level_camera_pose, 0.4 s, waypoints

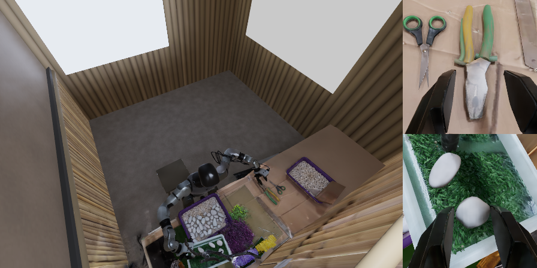R -53 1301 86, 70 69 -20, -10 -19 -98, 32. L 475 1360 554, 48 60 -65, -80 -2 -60, 46. Camera 1433, 0 80 60, 100 0 0
R487825272570569480490481402032 L619840389548560435420498440046

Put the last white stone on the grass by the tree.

R487825271570568479490480403022 L619840388548560435420498440046
